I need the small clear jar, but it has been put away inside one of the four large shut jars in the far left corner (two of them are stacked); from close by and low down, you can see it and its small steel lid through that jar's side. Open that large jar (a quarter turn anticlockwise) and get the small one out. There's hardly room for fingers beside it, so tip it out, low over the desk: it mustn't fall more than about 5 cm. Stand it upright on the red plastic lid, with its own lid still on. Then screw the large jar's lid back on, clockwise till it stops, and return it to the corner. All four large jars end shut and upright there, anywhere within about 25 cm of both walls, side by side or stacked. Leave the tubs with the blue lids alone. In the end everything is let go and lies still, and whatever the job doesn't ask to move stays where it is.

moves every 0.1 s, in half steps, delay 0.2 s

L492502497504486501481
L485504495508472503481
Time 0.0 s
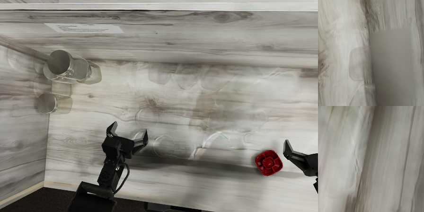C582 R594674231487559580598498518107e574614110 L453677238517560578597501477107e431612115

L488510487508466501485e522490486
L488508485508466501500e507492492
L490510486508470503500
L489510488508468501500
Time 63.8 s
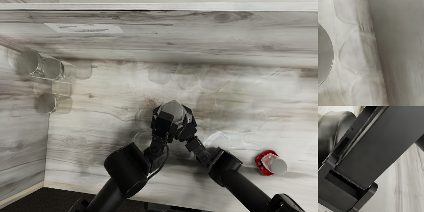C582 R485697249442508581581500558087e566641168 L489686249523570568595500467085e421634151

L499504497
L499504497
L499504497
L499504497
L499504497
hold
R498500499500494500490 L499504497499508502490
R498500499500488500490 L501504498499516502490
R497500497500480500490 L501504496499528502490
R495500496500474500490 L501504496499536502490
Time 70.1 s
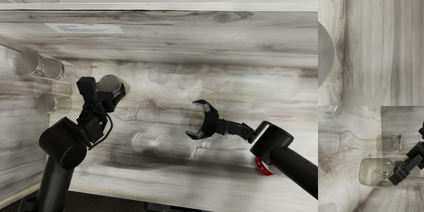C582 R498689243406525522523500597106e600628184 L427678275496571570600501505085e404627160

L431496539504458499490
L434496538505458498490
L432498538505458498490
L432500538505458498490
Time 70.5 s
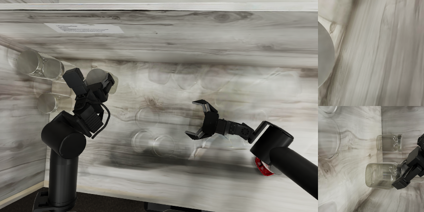C582 R498690243406525522523500597106e600628184 L414679281476571566594502533085e413633165

L435500534503460499490
L459496526503474497490
L464494523505478498490
L459498520504476499490
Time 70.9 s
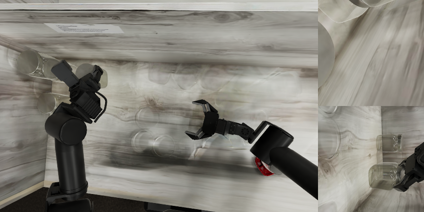C582 R498690243406525522523500597106e600628184 L403681286461571559584501554085e420637172

L464500519503478499490
L471498517503482499490
L479494512504488499490e489496513
L487500508504492499490e483494505
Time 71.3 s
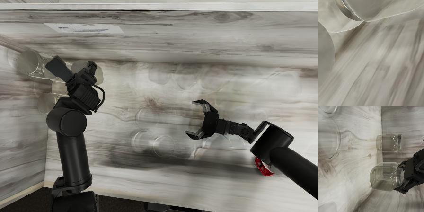C582 R498690243406525522523500597106e600628184 L396682289454571553576500565085e422637176

L488506504
L493512502
L492506504502496501490
L492506504
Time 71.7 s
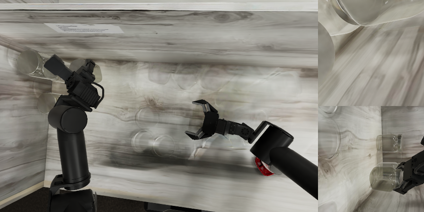C582 R498690243406525522523500597106e600628184 L395684290453571553574500567085e421637177

L494506506502494501490
L494506504e490496505
L498500506e488496504
L492494504
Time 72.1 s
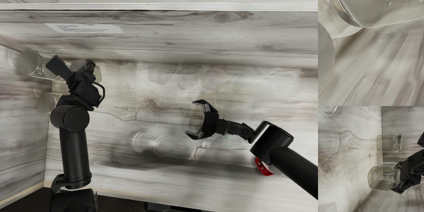C582 R498690243406525522523500597106e600628184 L395686290452571551573500568085e421637178

L495494502
L495494502
L495494502
L496496501
L497496501
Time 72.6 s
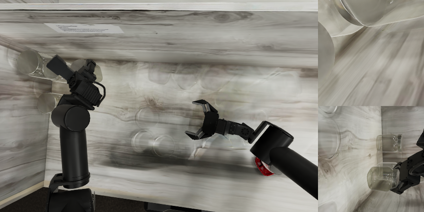C582 R498690243406525522523500597106e600628184 L394686290451570551573501569085e420637178

hold
hold
hold
hold
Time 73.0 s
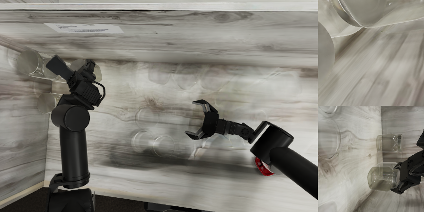C582 R498690243406525522523500597106e600628184 L394686290451570551573500569085e420636178

L500500500501500498523
L500500500501500498523
L500500500500500500520
L503500499500500500507
L516480484
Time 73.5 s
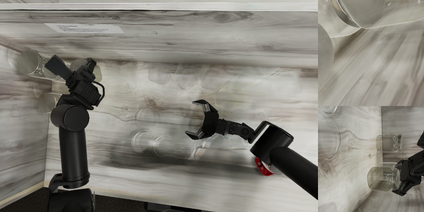C582 R498690243406525522523500597106e600628184 L394685290451570552572500569107e420637177

L530460470
L539450456e495498460
L543446451e494496458
L544440448
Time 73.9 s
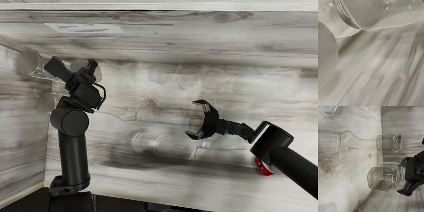C582 R498690243406525522523500597106e600628184 L399678286451570552572499570107e420637174

L548436447
L528462468
L510490489
L499504496
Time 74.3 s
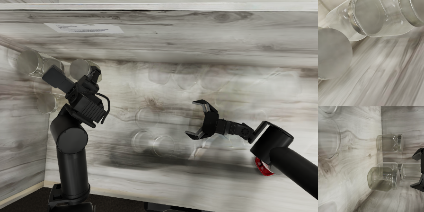C582 R498690243406525522523500597106e600628184 L407666277451570552572499569107e420637167

L501502496
hold
hold
hold
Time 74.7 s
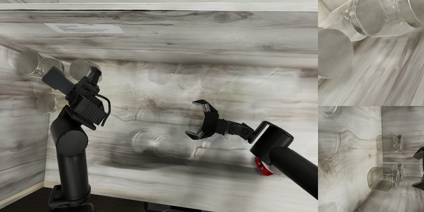C582 R498690243406525522523500597106e600628184 L407667277451570552572499569107e421637167

hold
hold
hold
hold
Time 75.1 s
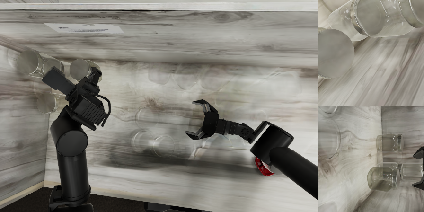C582 R498690243406525522523500597106e600628184 L407667277451570552572500569107e421637167

hold
hold
hold
hold
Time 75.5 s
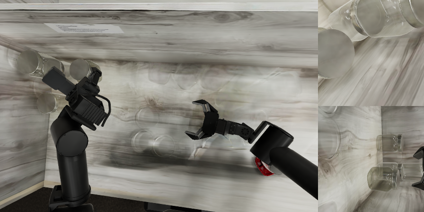C582 R498690243406525522523500597106e600628184 L407667277451570552572500569107e421637167

done
